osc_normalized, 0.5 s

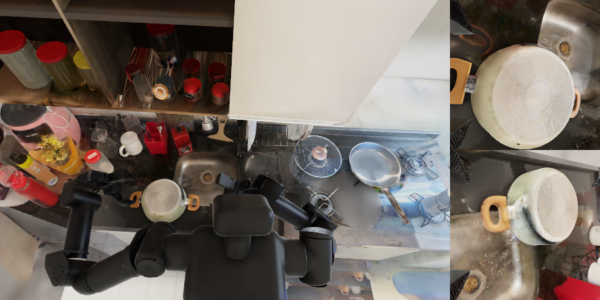R 308 95 114, 14 66 -74, 98 -19 2, 103. L 305 454 107, 13 -46 -88, -98 -20 -4, 103. Camera -107 37 1271, 49 1 -87, 5 -100 2

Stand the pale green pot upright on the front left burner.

[-0.044, 0.315, -0.064, -0.026, 0.020, 0.142, -1.00, -0.043, 0.066, -0.060, 0.059, 0.045, -0.161, -1.00]
